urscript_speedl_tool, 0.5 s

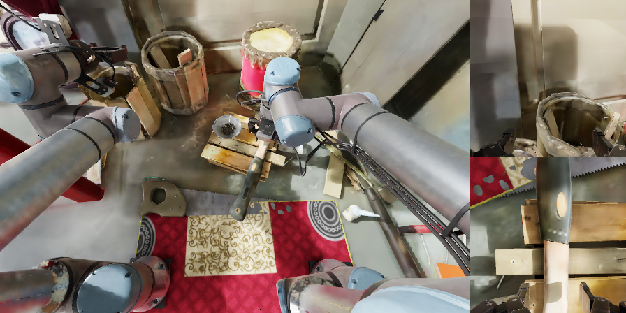R 108 615 376, 1 100 3, -93 0 38, 60. L -367 373 549, 13 42 90, 99 0 -14, 88. Camera 764, -1 89 45, 100 1 0

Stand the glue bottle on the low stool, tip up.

speedl(in_tool([0.082, -0.262, -0.034, -0.02, 0.01, -0.87]), a=5) # right
rq_move(109) # right
speedl(in_tool([0.000, 0.000, 0.000, 0.00, 0.00, 0.00]), a=5) # left
rq_move(0) # left
